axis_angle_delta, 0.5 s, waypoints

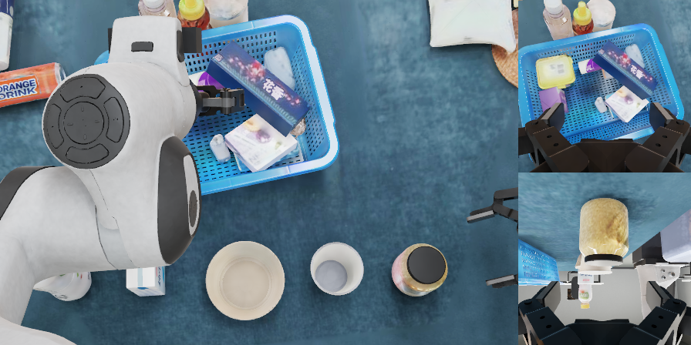R 298 -305 126, -11 90 -42, -99 -12 1, 84. L 492 80 293, 44 -17 -88, -14 -98 13, 85. Camera 161 22 1031, 29 -2 -96, -8 -100 0

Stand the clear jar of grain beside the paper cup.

right position: -0.2 0.0 0.5; rotation: -0.75 0.63 0.20 0.3; gripper: 8.5
left position: 0.0 0.0 0.0; gripper: 8.5
